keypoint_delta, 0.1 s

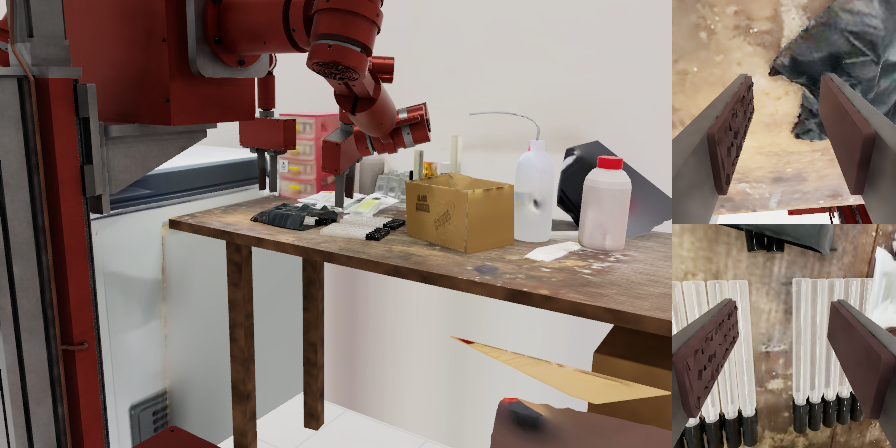R 20 262 1396, -4 95 30, 43 -26 86, 45. L -168 257 1517, -1 100 0, 73 0 -68, 32. Camera 335, 0 23 97, 100 0 0

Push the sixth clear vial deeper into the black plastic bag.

R501486498483511465519490536 L497487501531500472470499529
